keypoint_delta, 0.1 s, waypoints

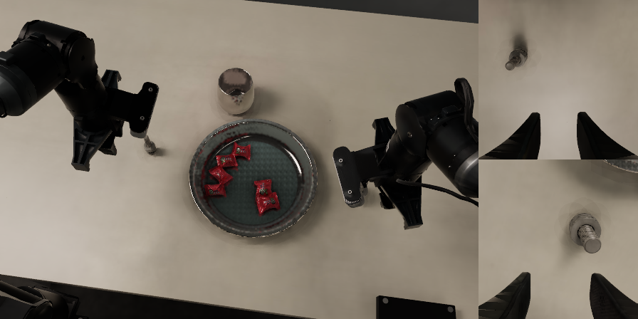R 227 620 240, 8 100 5, -15 -3 99, 44. L -208 609 317, 0 100 -1, -17 -1 -99, 27. Camera 741, 0 91 42, 100 0 0

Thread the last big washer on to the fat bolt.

R521484484466498493490503485 L502500500498500506497500497
